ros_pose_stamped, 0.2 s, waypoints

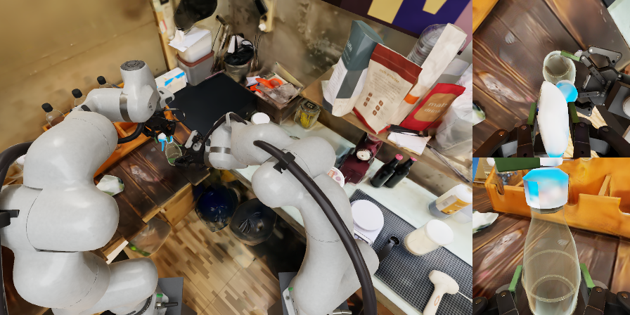R 547 213 165, 29 92 -25, 95 -30 -1, 64. L 530 230 289, 1 -2 -100, 3 -100 2, 35. Camera -127 -23 1100, 57 -3 -82, -4 -100 1
right_pose: {position: {x: 0.5473, y: 0.2127, z: 0.1650}, orientation: {x: -0.638, y: -0.467, z: -0.492, w: 0.365}}
right_gripper: {position: 0.0636}
left_pose: {position: {x: 0.5299, y: 0.2295, z: 0.2890}, orientation: {x: 1.000, y: 0.016, z: 0.003, w: 0.012}}
left_gripper: {position: 0.0354}

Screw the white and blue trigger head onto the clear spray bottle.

right_pose: {position: {x: 0.5473, y: 0.2127, z: 0.1651}, orientation: {x: -0.638, y: -0.467, z: -0.492, w: 0.365}}
right_gripper: {position: 0.0238}
left_pose: {position: {x: 0.5333, y: 0.2322, z: 0.2841}, orientation: {x: 0.997, y: -0.071, z: -0.003, w: 0.011}}
left_gripper: {position: 0.0002}
